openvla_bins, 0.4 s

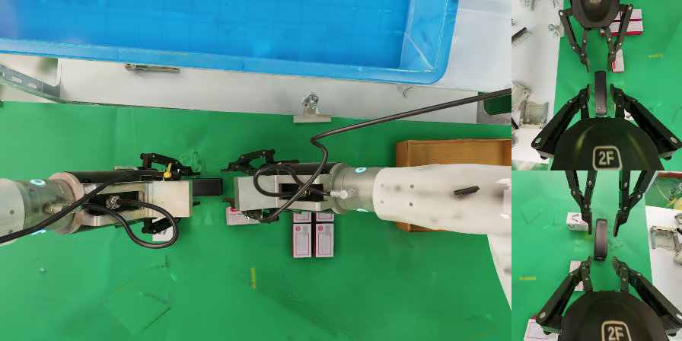R -51 27 634, -72 1 70, -6 -100 -5, 49. L -110 32 600, 46 -2 89, 1 100 2, 46. Camera 679, 9 1 -100

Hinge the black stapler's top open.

127 129 130 122 126 136 131 128 128 128 128 128 128 123
